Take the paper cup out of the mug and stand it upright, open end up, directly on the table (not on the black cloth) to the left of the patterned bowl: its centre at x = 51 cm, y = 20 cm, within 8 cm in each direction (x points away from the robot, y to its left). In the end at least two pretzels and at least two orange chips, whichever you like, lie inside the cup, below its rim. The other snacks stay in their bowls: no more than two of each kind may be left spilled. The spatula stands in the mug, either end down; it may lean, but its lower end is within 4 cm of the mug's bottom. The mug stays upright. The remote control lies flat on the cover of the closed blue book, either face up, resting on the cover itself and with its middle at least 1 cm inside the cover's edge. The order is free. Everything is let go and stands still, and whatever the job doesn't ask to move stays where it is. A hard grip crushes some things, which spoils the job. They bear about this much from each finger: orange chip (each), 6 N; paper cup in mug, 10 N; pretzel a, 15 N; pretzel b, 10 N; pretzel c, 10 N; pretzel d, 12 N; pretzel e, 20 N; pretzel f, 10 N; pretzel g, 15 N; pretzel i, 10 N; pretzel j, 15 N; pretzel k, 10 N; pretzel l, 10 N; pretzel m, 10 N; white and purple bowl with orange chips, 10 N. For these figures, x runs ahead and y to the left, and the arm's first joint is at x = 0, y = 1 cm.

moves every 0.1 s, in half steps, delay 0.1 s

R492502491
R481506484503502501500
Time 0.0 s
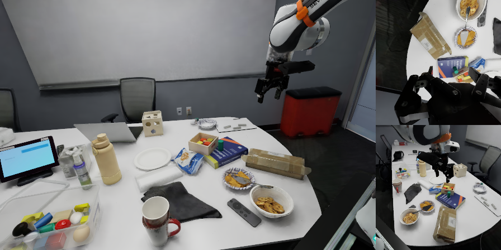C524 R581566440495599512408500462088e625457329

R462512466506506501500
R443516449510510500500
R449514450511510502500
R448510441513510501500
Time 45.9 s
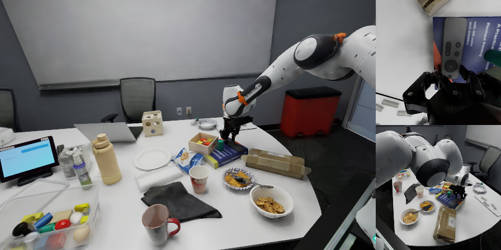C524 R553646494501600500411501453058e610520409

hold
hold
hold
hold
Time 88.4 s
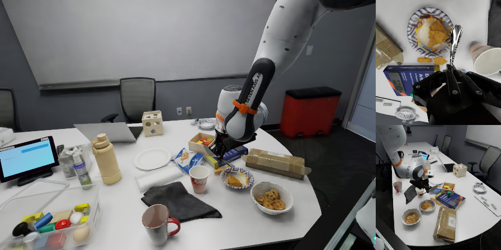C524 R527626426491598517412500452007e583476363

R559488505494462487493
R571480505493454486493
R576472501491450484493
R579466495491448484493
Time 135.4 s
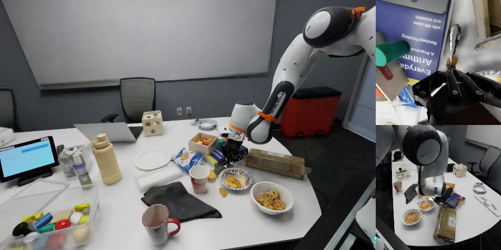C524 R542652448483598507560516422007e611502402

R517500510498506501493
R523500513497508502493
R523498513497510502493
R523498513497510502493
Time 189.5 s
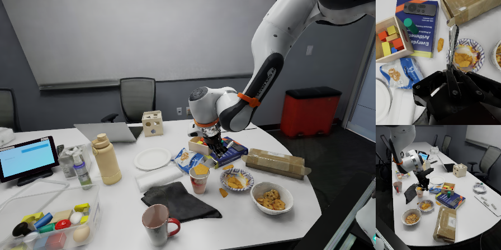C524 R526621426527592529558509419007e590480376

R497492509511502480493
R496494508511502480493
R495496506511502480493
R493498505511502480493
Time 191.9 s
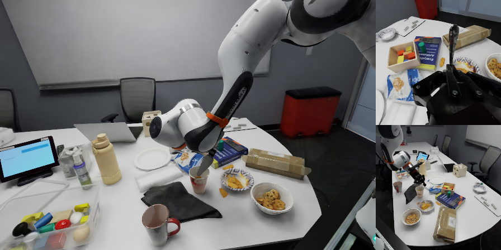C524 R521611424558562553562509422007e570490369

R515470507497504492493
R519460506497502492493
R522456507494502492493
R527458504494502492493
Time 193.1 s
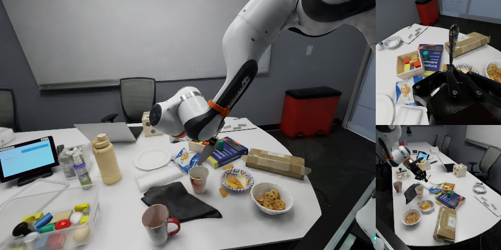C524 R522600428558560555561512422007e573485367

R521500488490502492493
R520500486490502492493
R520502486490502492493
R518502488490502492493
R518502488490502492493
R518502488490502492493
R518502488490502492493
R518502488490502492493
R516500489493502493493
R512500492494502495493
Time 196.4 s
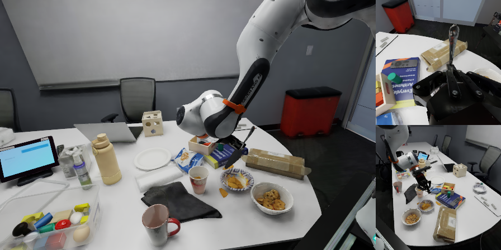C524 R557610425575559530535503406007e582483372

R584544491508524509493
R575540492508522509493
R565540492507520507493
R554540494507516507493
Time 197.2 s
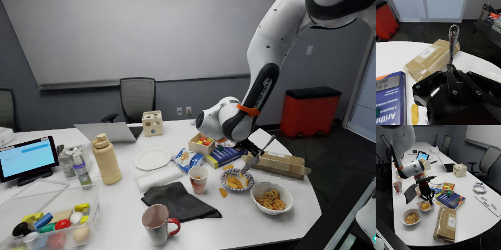C524 R575619423578559519519505402007e585483376

R507540500506506505493
R503538501506504505493
R499538503506504505493
R498538504505502504493
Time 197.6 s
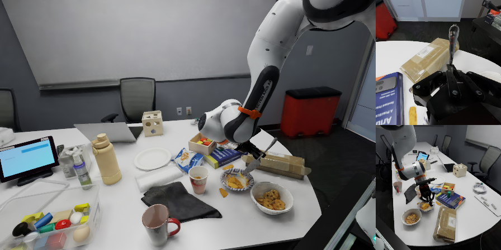C524 R576622422578560517518505402007e585484377

R497534507505502504493
R497532509505502504493
R495530511508502504493
R493528512508502504493
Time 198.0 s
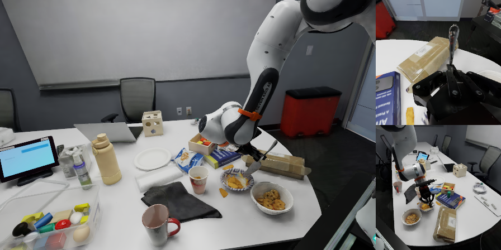C524 R577624422578560516517504402007e584485378

R493524515508500504493
R493522515508500504493
R493520515507500503493
R493520515507500503493
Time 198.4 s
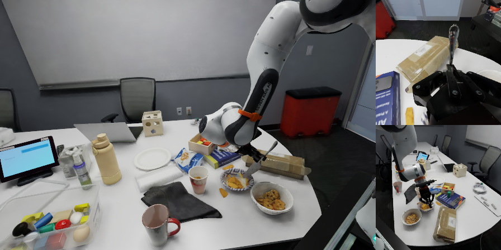C524 R576624421578560516517504402007e584486378

R493520515507500503493
R493520515507500503493
R493520515507500503493
R495518513507500503493
R495512511
R496506505
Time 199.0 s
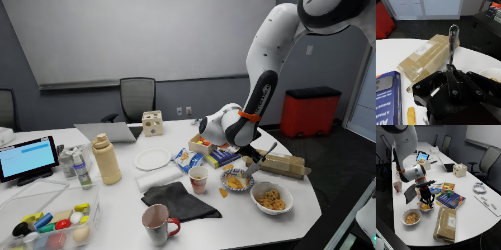C524 R576627423578561517516507402007e584486379

R496502505
R496500505
R498500504
R498500504
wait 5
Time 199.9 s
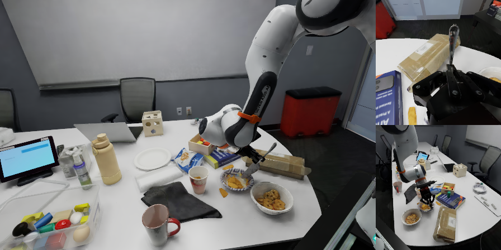C524 R576627423577561517516507402007e583487379

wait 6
R499504498
R499506498
R497510499
R497512499
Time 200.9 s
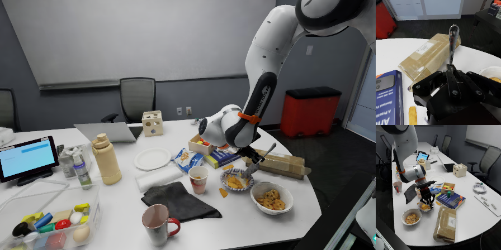C524 R576628423577561518517508402007e583487379

R497514499
R496514501
R496514501
R497512502
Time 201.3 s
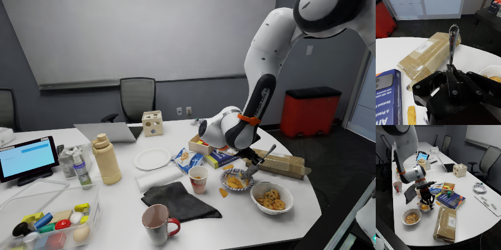C524 R575629423577561518517508402007e582488380

R497512502499500503493
R498510501499500506493
R498508501500500507493
R500506500500500507493
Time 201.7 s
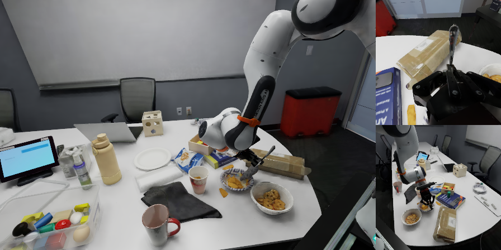C524 R574631424576562518517508402007e582489380

R503506498498500508493
R507504495498500508493
R508504494498500508493
R510502493498500508493
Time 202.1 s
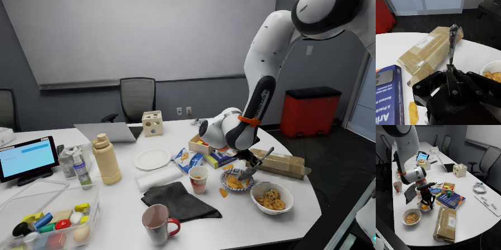C524 R573633424574565518517509402007e582489380

R510500493498500508493
R509500492498500508493
R509500492497500509493
R508500490497500509493
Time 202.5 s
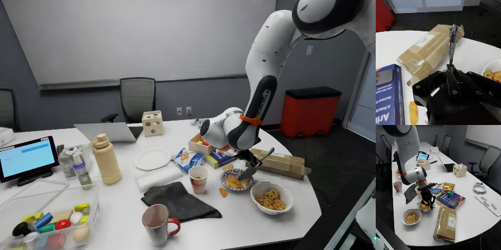C524 R573634424572567518516509402007e583489381

R508500490498500511493
R507500488497500509493
R507500488497500509493
R507500488498500508493
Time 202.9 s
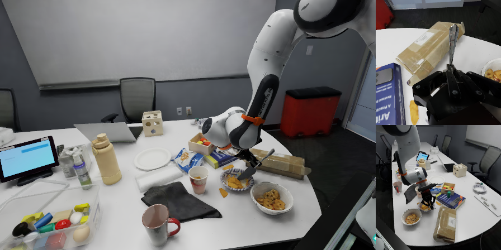C524 R573635425570569517516509402007e584488381

R507500488497500509493
R507500488497500509493
R507500488497500509493
R507498488498500508493
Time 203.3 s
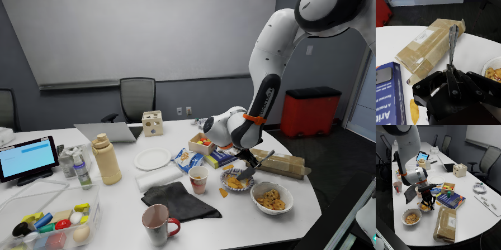C524 R573636425568572517515509402007e585488381

R507496488498500508493
R507496488499500506493
R507494488
R507494488
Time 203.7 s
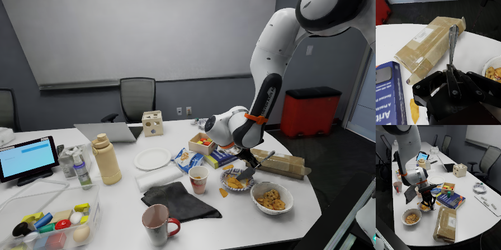C524 R573636424566573517515509402007e586487381

R507494488
R507492488
R507492488
R507492488
R508492490
R508492490
R508492490
R507492493
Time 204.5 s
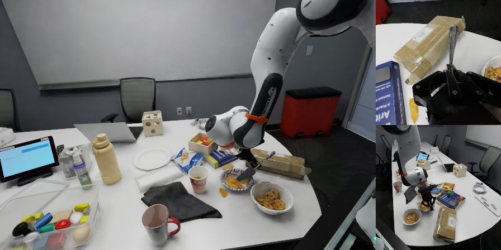C524 R573637424566574516515509401007e586487381

R504492495
R499492498
R498494501
R497498502
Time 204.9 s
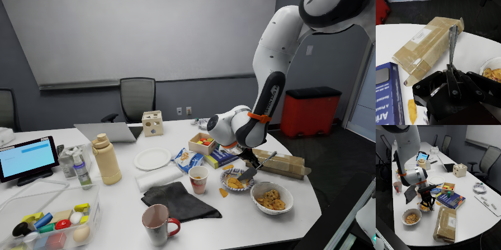C524 R574636423565574516515509401007e587486381

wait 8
R498500501499500503493
R497502502
R498504501501500504493
R498504501499500506493
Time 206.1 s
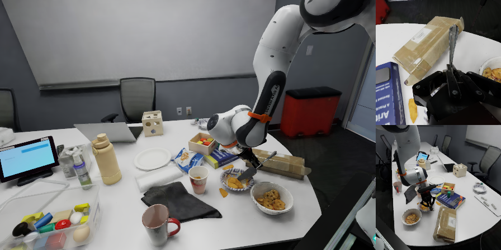C524 R574636423564575516515509401007e588486381

R500506500499500506493
R502506499499498506493
R502506496497498507493
R503504493498498508493
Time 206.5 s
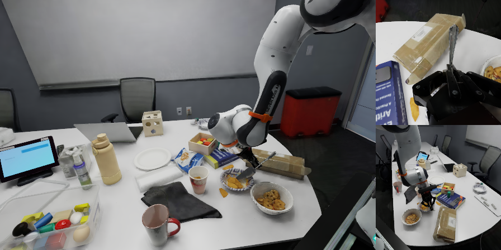C524 R573637424562577516515509402007e588485381

R504504495498500508493
R504502495498500508493
R504502495499500506493
R504502495499498506493
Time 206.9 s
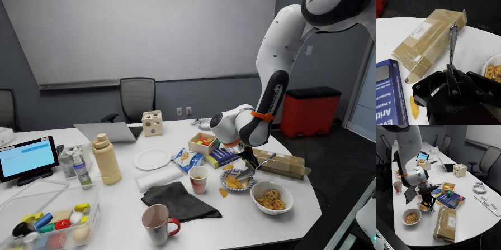C524 R573638424559579516514509401007e589485381

R504502495499498506493
R504502495500500507493
R504502495500500507493
R504500495500500507493
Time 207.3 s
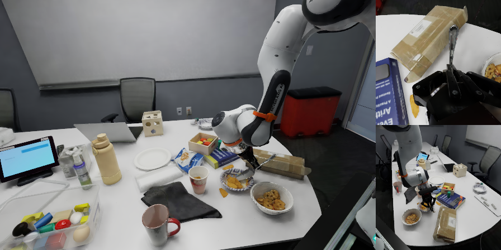C524 R572639424556581516514509401007e590485382

R504500495499500506493
R504500495499500506493
R502502496499500506493
R502502496500498507493
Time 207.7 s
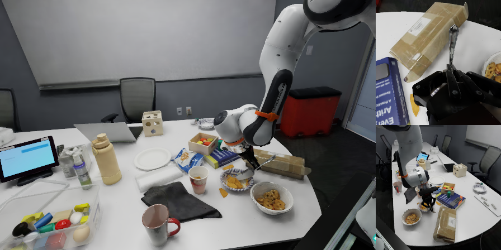C524 R572640423554583515514509401007e591484382

R502502496500498507493
R502502496499500506493
R504500495499500506493
R502500496499500506493
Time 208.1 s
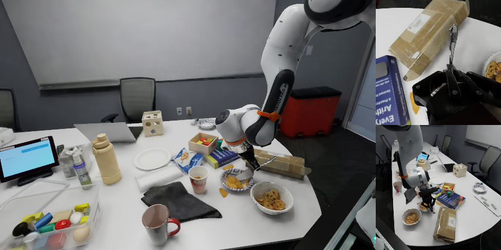C524 R571640423551585515514509401007e592484382

R502500496499500506493
R502500496499500506493
R503500498
R505500497501498504493
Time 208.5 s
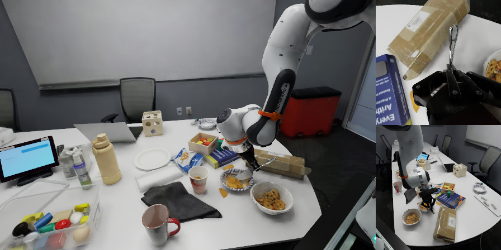C524 R571641423549586514513509401007e593484382

R505500497
R505498497
R506496498
R506496498
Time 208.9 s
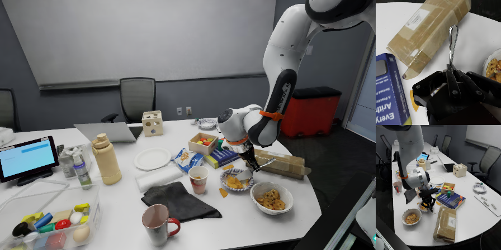C524 R570642423547587515514509401007e593484382

R506496498
R506496498
R506496498
R506496498
R507496500
R506498501
R506500501
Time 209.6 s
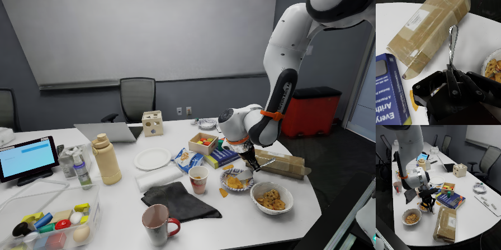C524 R571641423547587515514509401007e593483382

hold
hold
hold
hold
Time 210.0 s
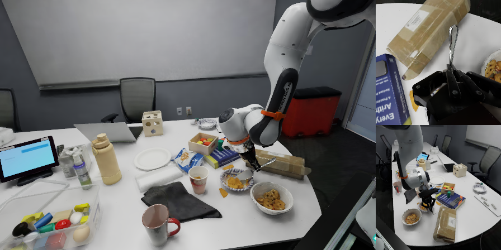C524 R571641423547587515514510401007e593483382

hold
hold
hold
hold
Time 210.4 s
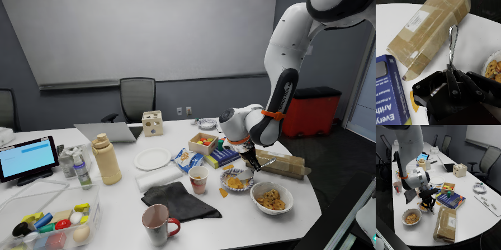C524 R572641423547587515513510401007e593483382

hold
R497500499
R497500499498500501493
R497500499
R496500501496502501493
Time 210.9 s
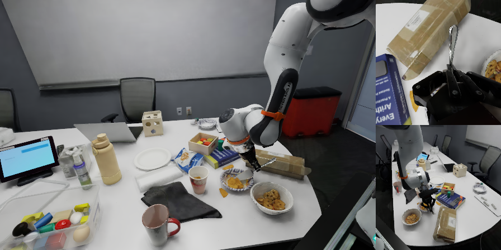C524 R571641423547587515514510401007e593483382

R494500499494502502493
R494500499492504503493
R492500498489504502493
R490500500489504502493
R488500501488502503493
R488502501488502503493
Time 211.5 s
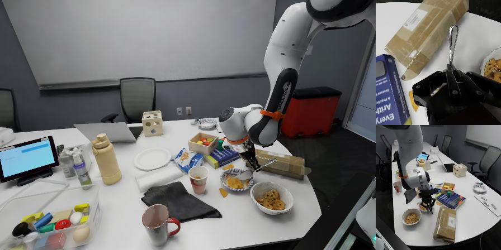C524 R571641422547588513512508401007e593483382

R488502501488502503493
R486502500486502505493
R484504499486500505493
R483504500486500505493
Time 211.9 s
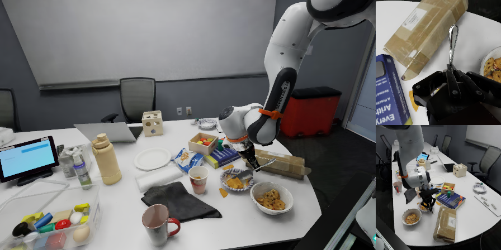C524 R570641422546588510510506401007e594483382

R483506500486502505493
R483506500485502503493
R483508500485502503493
R484508499485500503493
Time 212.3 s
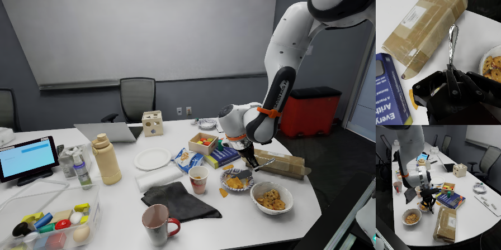C524 R569640422544589507510503401007e595483382

R485510496485500503493
R485512496485502503493
R483512497485502503493
R483512497485502503493
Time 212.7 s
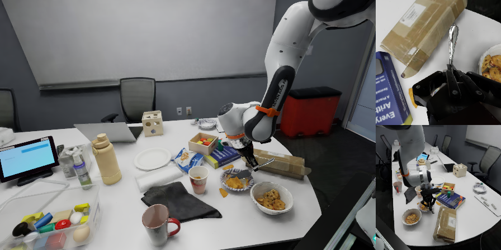C524 R568640422543590505509501400007e595483383

R483514497485502503493
R483514497485502503493
R483514497484502501493
R484514499486502500493
